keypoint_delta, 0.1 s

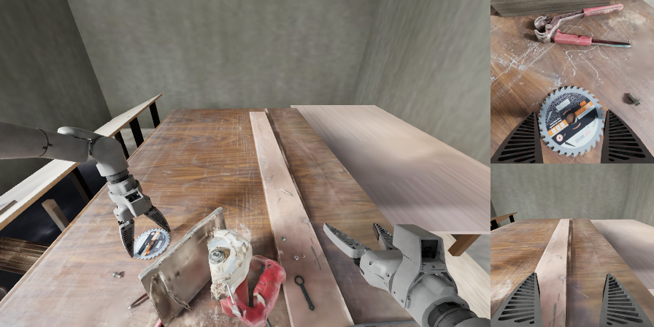R 271 414 337, -3 36 93, 100 3 2, 119. L -323 584 422, 19 97 -18, -67 0 -74, 119. Base. Camera 604, 0 54 84, 100 0 0

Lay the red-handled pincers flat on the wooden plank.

R500500500 L500496501496499497503499503 B500500500
